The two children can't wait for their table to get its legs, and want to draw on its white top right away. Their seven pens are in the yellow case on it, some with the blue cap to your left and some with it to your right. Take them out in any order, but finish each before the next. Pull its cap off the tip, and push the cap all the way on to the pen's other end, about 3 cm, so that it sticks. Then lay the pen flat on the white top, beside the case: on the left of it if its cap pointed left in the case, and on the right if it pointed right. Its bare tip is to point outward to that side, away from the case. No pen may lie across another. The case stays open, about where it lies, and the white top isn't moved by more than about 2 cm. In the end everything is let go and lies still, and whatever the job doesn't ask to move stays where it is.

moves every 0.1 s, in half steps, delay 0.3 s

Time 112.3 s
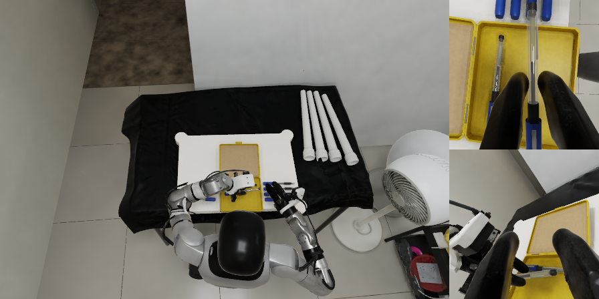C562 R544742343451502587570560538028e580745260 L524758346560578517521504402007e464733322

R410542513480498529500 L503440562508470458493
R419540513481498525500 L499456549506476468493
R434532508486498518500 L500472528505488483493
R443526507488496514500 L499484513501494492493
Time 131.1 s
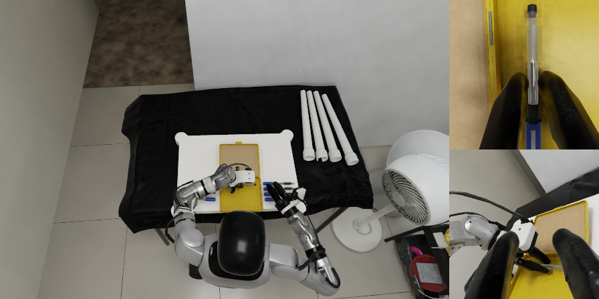C562 R547741342450503587572557539028e584739259 L523776356543589513505512401007e469731324

R463516507493500512500 L512386513501462438493
R447520509491500518500 L513388516502458432493
R424528512486500524500 L510400519505460435493
R409536513482498529500 L510408519506464442493
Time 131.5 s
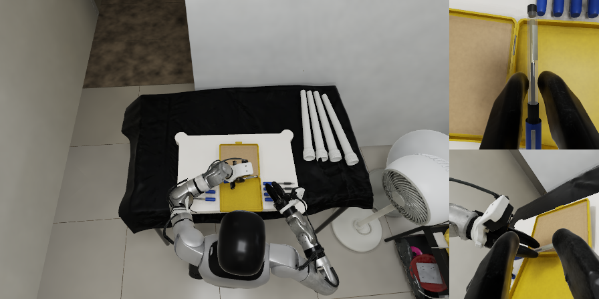C562 R545742343451502587570561538028e582742261 L524760358559578520522508403007e465732323

R409538511481496527500 L504430517505474457493
R421540509482498523500 L499446513502480468493
R437530507486498518500 L500470506500490483493
R447524504490498515500 L503486499501496492493
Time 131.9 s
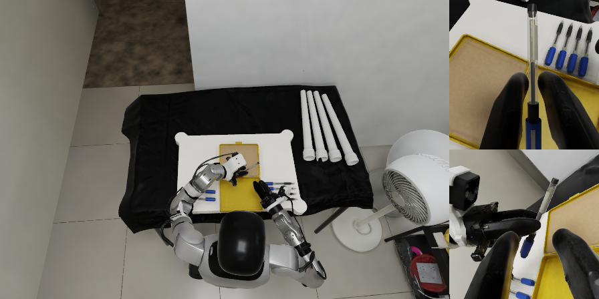C562 R531746346451501587558575532028e575751266 L525746361576554537545498411007e465739319

R467514502495498507500 L501496496
R481506499 L503498493
R491500496 L503498493
R491496496 L503498493
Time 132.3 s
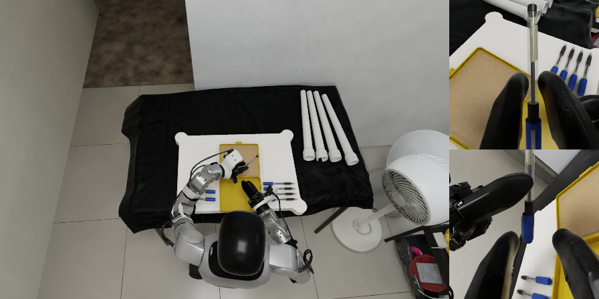C562 R522751348451503587551582527028e569756269 L525743363577548542550495414007e466741318

R491496496 L504498495
R491496496 L503500497
R493496497
R496496499
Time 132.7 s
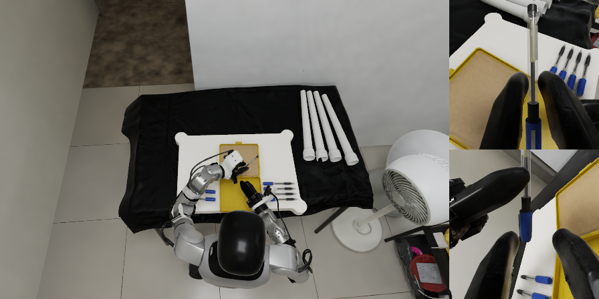C562 R522752348451503587552581526028e568756269 L525742362577548542550495413007e466741318

R496496499
R498496499
hold
hold
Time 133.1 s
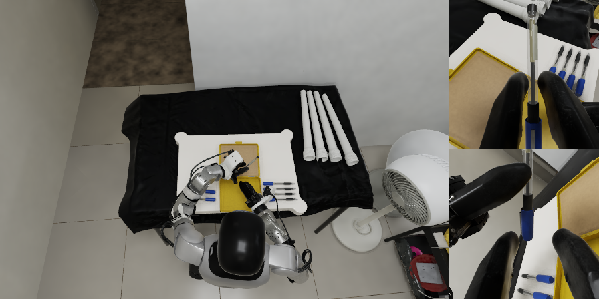C562 R521751348450503587551582527028e568757269 L525742362577548541549495413007e466741318

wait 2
R494498510
R485496522
R479500530
R478508534
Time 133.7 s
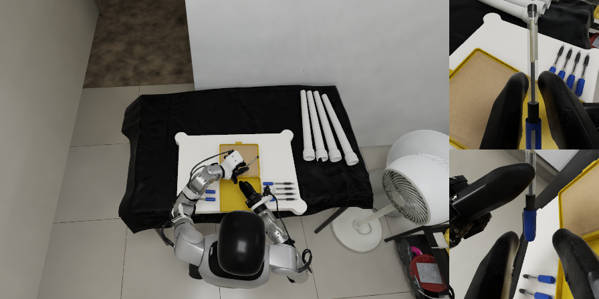C562 R520750349450501586551581528028e567757271 L525742362577548541549495413007e466741318

R480510533
R484512530
R488512523
R491510518
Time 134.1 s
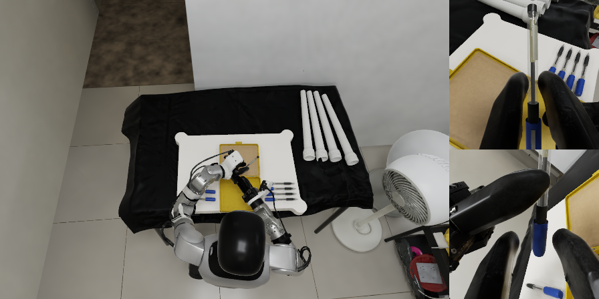C562 R516749354450501586551581528028e564758276 L525742362578548541549495413007e466741318

R496510509496500499472
R498508506496500499472
R497502501500498500485
R497502501500498500485
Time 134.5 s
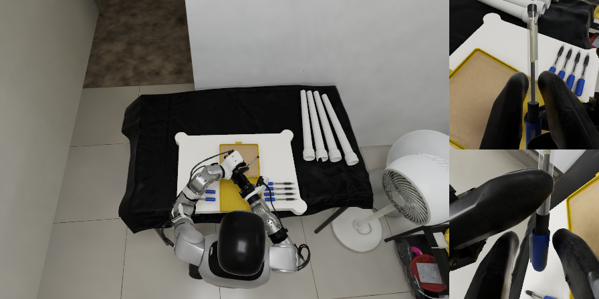C562 R515750357451503587551582526016e563758279 L525742362577548541549495413007e466741318

R493506497500498500485
R487510495
R477518488
R466528482
R458534476
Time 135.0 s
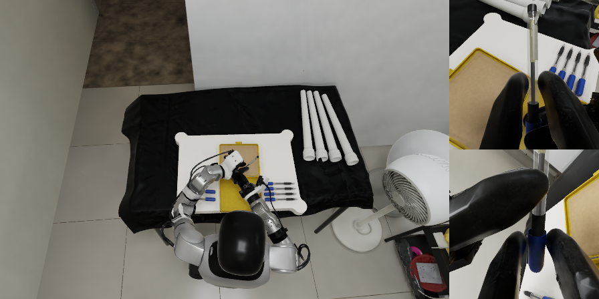C562 R515750357451502587551581527016e562759279 L525743362577548542550495413007e466741318

R457536474
R480526475508502486490
R495518470515500474490
R524496467535500439490
